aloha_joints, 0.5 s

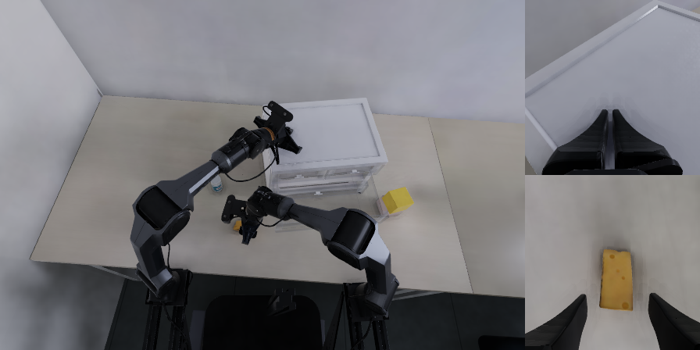R joints 53 116 -78 6 48 -24, 193 71 51, 1 17 -99, 98 -17 -2, 59. L joints -40 107 -88 -2 22 3, 434 -35 243, 63 -49 -60, -61 -79 0, 3. Camera -91 24 969, 45 1 -89, 6 -100 2
[-0.706, 1.875, -1.532, -0.034, 0.385, 0.055, 0.03, 0.925, 2.024, -1.366, 0.103, 0.830, -0.415, 0.60]

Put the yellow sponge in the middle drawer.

[-0.702, 1.899, -1.506, -0.033, 0.415, 0.056, 0.03, 0.938, 2.081, -1.354, 0.095, 0.744, -0.393, 0.62]
